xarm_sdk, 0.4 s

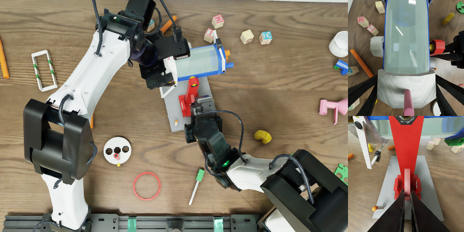R 323 -55 60, 84 23 -50, 26 -97 -2, 10. L 410 27 155, 11 -50 -86, -97 -22 1, 94. Camera 40 33 856, 32 -3 -95, 0 -100 4
right.set_servo_cartesian([323.4, -55.5, 59.8, -178.3, -60.1, 13.4])
right.set_gripper_position(87)
left.set_servo_cartesian([410.5, 27.1, 155.0, 179.6, -30.8, -76.9])
left.set_gripper_position(794)

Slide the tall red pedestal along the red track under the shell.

right.set_servo_cartesian([332.3, -52.5, 60.7, -178.2, -60.3, 13.2])
right.set_gripper_position(0)
left.set_servo_cartesian([410.6, 27.0, 155.0, 179.6, -30.8, -76.9])
left.set_gripper_position(450)
